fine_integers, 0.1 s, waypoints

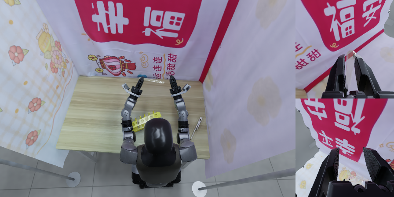R 421 -100 333, 83 26 49, 51 -2 -86, 39. L 421 71 336, 75 -45 48, -58 -12 80, 13. Camera -178 47 1137, 50 -1 -87, -3 -100 -1
42069,-9986,33324,-9766,5937,-12897,3850,42065,7117,33568,11049,3542,12922,1332

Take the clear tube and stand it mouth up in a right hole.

42100,-9742,33678,-9682,5970,-12802,3920,44232,5873,34765,9847,5695,12746,0
